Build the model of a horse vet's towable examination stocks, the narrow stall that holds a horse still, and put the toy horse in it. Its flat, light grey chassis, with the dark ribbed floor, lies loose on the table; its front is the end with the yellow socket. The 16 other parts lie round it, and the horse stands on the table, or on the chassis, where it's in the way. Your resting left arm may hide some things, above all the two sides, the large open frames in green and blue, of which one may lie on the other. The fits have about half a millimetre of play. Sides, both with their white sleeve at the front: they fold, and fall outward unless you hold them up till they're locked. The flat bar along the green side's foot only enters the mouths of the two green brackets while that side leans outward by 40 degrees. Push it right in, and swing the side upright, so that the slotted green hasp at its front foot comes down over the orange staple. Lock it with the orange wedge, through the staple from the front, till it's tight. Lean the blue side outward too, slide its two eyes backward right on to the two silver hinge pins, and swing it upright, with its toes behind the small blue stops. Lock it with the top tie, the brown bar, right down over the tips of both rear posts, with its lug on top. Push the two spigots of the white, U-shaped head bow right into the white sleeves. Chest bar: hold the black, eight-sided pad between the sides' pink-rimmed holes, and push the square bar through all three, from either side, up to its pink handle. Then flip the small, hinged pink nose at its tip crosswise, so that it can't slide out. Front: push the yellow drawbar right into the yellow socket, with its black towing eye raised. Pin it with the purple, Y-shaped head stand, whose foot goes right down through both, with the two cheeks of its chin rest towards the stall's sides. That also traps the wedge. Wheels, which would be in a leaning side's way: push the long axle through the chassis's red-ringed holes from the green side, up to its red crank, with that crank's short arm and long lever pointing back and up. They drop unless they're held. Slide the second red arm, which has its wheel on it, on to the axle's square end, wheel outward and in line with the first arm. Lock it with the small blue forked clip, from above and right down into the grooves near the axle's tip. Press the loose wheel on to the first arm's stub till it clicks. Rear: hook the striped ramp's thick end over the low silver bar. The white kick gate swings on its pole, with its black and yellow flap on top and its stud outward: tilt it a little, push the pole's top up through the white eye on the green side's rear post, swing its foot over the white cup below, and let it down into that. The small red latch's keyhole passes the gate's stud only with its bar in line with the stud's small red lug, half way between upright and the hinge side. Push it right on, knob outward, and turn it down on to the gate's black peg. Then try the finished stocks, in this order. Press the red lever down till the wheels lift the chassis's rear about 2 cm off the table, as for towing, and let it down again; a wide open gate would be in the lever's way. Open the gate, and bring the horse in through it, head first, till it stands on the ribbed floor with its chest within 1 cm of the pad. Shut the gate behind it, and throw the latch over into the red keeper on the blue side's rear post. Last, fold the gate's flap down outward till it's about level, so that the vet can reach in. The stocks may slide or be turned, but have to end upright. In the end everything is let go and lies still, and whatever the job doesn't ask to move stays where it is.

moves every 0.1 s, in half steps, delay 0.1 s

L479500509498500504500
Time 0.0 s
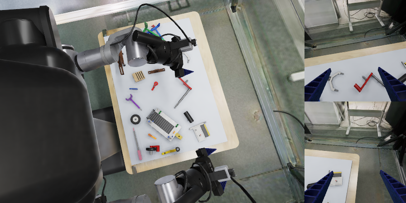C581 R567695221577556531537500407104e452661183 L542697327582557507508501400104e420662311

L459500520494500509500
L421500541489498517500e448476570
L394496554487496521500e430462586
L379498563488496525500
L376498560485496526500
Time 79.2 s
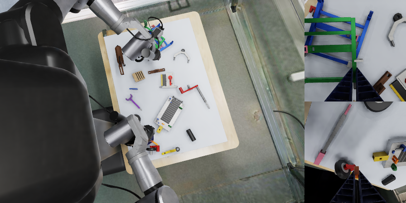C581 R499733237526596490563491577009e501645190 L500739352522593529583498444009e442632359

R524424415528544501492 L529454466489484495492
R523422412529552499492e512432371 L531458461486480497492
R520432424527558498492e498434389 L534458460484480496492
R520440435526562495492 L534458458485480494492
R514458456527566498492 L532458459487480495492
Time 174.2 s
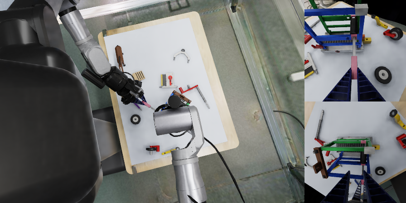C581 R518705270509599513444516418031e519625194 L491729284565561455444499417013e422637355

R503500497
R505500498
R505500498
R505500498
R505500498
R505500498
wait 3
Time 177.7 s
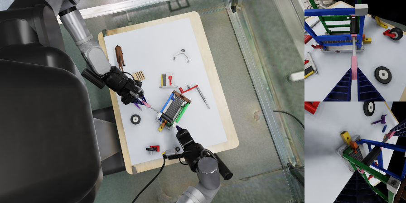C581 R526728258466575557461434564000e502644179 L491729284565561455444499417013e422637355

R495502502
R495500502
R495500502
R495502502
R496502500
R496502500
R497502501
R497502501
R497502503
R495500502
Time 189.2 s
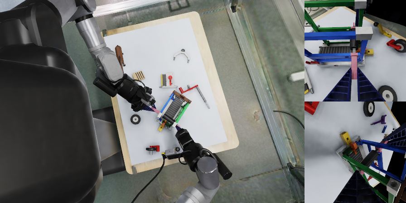C581 R526728258466575557460434564000e502644179 L502729276565562456445499416013e434642352

L503500497
L503500497
L503500497
L503500497
L503500497
L503500497
L503500497
R503496499 L503500497
R507492499499500502500 L503500497
R510488497
R512488496
R511492494
R515496495
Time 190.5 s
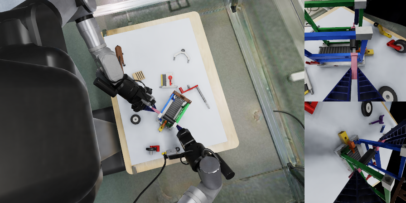C581 R527726258465575556461433564000e503643179 L503729276565562456445499416013e435642352

R517500500
R519500501
R515500500
R510506497
R505512498
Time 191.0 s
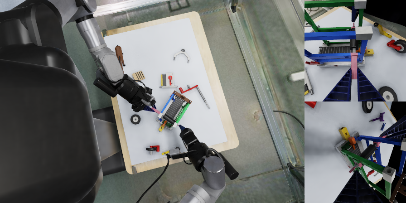C581 R530726258465575556461433564000e504642182 L503729276565562456445499416013e435642352

R503516497
R506516496
R506510496
R503510497
R503514499
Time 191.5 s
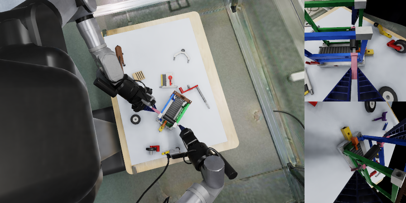C581 R530729258465575556461433564000e504643184 L503729276565562456445499417013e435642352

R501512498
R498510499
R496510500
R494510500
R491508501
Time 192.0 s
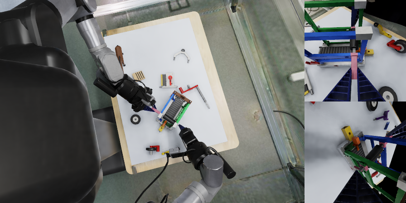C581 R530731259465575557461433564000e504644186 L503729276565562456445499417013e435642352

R486506503
R485504505
R486502503
R486502503
R486502503
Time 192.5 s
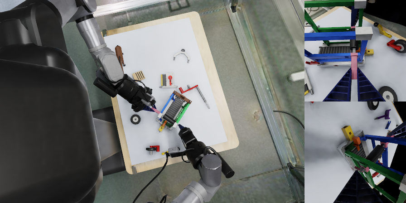C581 R530731259467575557461434564000e504644185 L503729276565562456445499417013e435642352

R487502501
R487502501
R486502503
R486502503
R487502501
R487502501
R486502503
R496496494
R504490484
R511488479
R519490475
R518494483
R510498491
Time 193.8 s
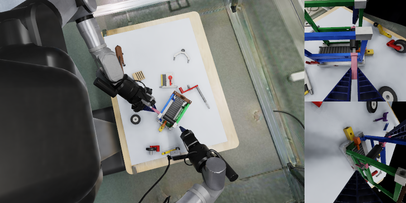C581 R531729257465574557461433563000e505643185 L503729276565562456445499417013e435642352

R504502495
R504502495
R504502495
R503500497
R503500497
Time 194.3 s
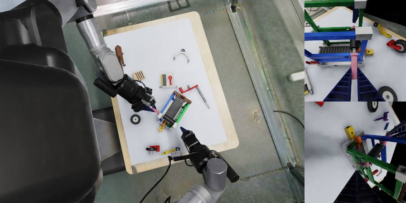C581 R532729256465575556461434564000e505642185 L503729276565562456445499417013e435642352

R503500497
R503500497
R503500497
R503500497
R503500497
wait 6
R500500500499500502540 L500500500500500500514
R500500500499500502540 L500500500500500500508
R498500504500500500540 L500500500499500502505
R497500503502500501529
R505484489502498501516 L487492505
R511468474501498498506 L473484513
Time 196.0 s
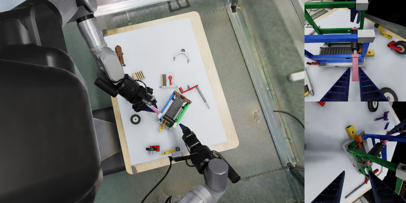C581 R532728255464575556461433564056e506642185 L503728276565562456445499416020e435641353

R504478458503472486500 L465464522
R485496451506446479500 L463446528502502501500
R482508448506440479500 L463454554501510507500
R482512448505436476500 L460468577501514513500
R478512452505436476500 L466476594505512515500
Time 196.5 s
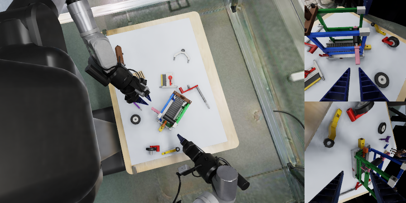C581 R531726243457578545431440539059e509638183 L495719286561564454442497419020e431628362

R476512458505436476500 L468476590504510517500
R472512463505436476500 L469482593505506519500
R468510467505436476500 L470484596507504520500
R465510470507434477500 L466490594507500525500
R464512472507434477500 L466496599509496525500
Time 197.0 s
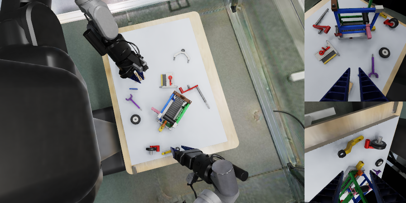C581 R525729232456587523410457487059e510636181 L486714310546576453438490422020e431604370

R461512480508436475500 L468500595509494525500
R457510485508434475500 L469502591507490525500
R451510489507432477500 L473502582509490521500
R452510491507434477500 L475502576510490519500
R448510494508434475500 L479502563506492517500
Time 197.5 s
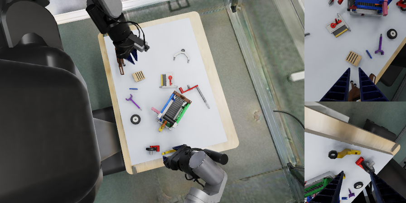C581 R516732227469595505427479435059e508636174 L479713331531587461447482417020e436590371

R446510500508434475500 L482502555505492515500
R440510510507432477500 L476502570507488520500
R436508513506434479500 L469502587511486526500
R440508514508440481500 L473502586512486522500
R443508513507446483500 L479500573510486519500
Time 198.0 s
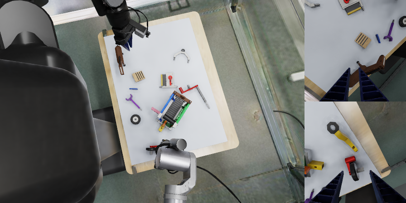C581 R505734227492600498473496404059e506636170 L473714349518593469459478411020e436586371

R457504511505462489500 L483500552507490514500
R466502510504474495500 L488500536505494509500
R485502505503488497500 L491500518502498505500
R490500504 L496502509
R495500502
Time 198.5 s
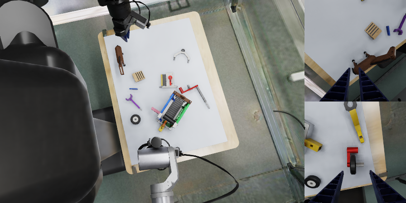C581 R498735228500600500498500400059e505637170 L470714358511596474467479408020e436586370

R495500502
R495500502
R495500502
R495500502
R495500502
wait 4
R499506502
R499512502
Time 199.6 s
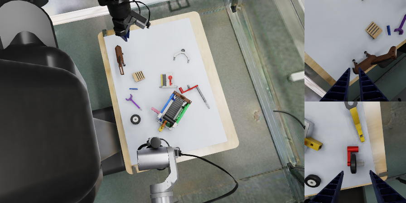C581 R497735229500600500498500400059e504638170 L469714358511596474467479408020e436586370

R499516497
R499514497
R501512498
R503514499
R501516498
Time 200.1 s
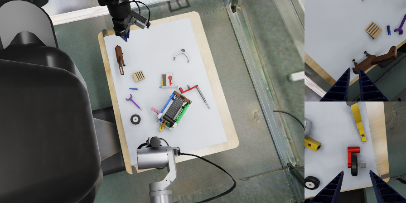C581 R497739229500600501498501400059e503639170 L469714358511596474467479408020e436586370

R501516498
R501514498
R503514497
R502516496
R502512496
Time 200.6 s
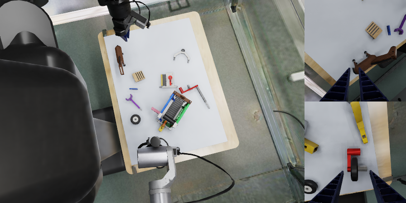C581 R497742229500600501498501400059e503640171 L469714358511596474467479408020e436586370

R501510498
R503510499
R501506498
hold
hold
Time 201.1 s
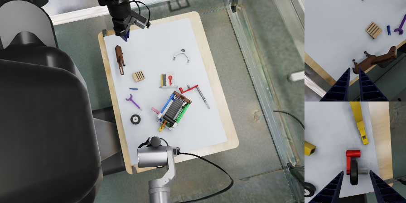C581 R497744229500600501498501400059e502641172 L469714358511596474467479408020e436586370

hold
R501502498498500499460
R503502499498500499460
R503500499498500499460
R503500499500500500460
R503500499500500500460
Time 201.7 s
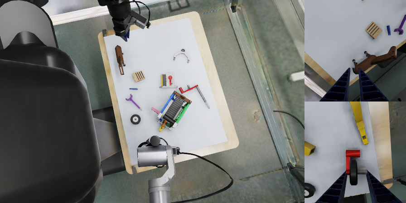C581 R497744229500600500499500400043e502641172 L469714358511596474467479408020e436586370

R503500499500502500460
hold
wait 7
R503478499
R503454497
R539436490501508498490
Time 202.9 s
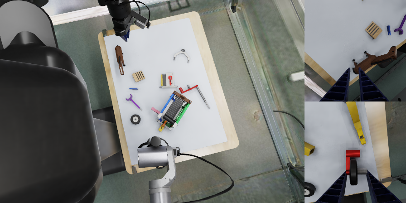C581 R497741228500600499497499400043e503640171 L469714358511596474467479408020e436586370

R573432480501518498490
R608448484501530498490
R617466498503536499490
R617488530502542496490
R607504561500544496490
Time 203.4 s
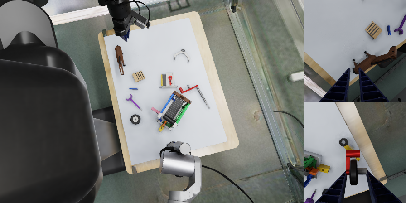C581 R518730226500600500473500404043e508632169 L469714358511596474467479408020e436586370

R576528589501536498490
R560544591500530500490
R531556562500520500490
R519558527499510497490
R506546502
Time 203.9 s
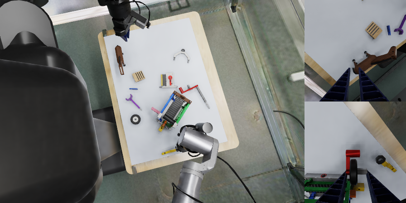C581 R534740244501600501448501414043e510638190 L469714358511596474467479408020e436586370

R498528499
R500512500
R497504501
hold
hold
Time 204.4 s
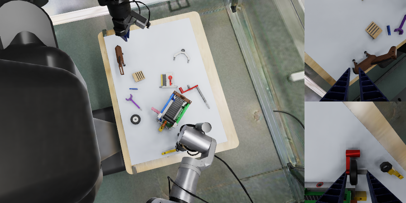C581 R534744244501600500448501415043e509640194 L469714358511596474467479408020e436586370

hold
R499500502500498500514
R499500502500498500510
R499500502500500500508
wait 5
R500486500
R500472500
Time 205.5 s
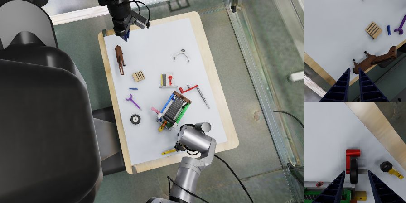C581 R534744244501600500448500415052e509639193 L469714358511596474467479408020e436586370

R502458501
R501450503
R501458503
R501470503
R500486500
